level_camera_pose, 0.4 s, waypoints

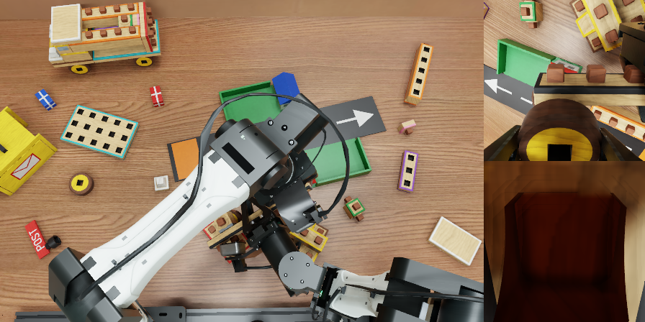R 16 759 195, -50 10 86, -37 -92 -11, 27. L 87 677 208, 34 93 13, -82 36 -44, 51. Camera 899, 0 94 34, 100 0 0
R504690299450510586463408489027 L522669302534593513418536456051

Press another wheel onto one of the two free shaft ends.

R504690298450510586463407490000 L522668302534593514418537455010
